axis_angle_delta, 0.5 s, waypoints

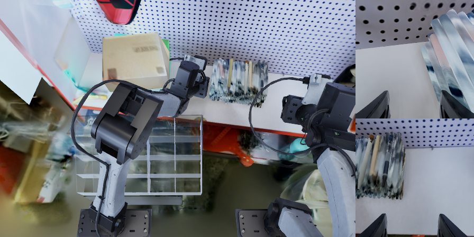R 312 -283 174, 76 -3 -65, -13 -99 -11, 47. L 480 -37 43, 71 -42 -56, -40 -90 18, 47. Camera -30 34 798, 42 1 -91, 0 -100 -2

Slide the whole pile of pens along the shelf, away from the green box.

right gripper: 4.7
left position: 1.4 -1.0 -3.3; rotation: -0.43 0.90 -0.10 0.5; gripper: 4.7
